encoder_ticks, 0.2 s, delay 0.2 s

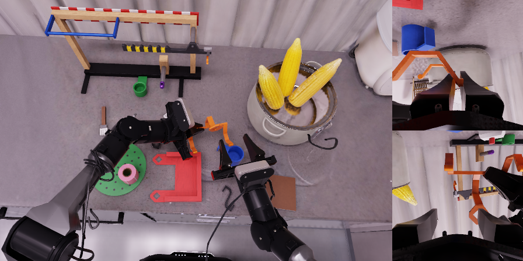R joints 38 85 -35 27 -45 -15, 375 -104 173, 95 30 -5, -30 95 7, 61. L joints -22 113 -89 -59 44 85, 432 -12 122, 33 -76 -56, 93 34 9, 6. Camera 139 0 772, 40 -1 -91, 3 -100 2
2477,3014,1646,2359,1534,1883,61,1802,3336,1032,1377,2545,3020,6

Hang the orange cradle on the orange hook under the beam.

2537,3040,1637,2360,1436,1884,60,1801,3339,1030,1365,2540,3016,0
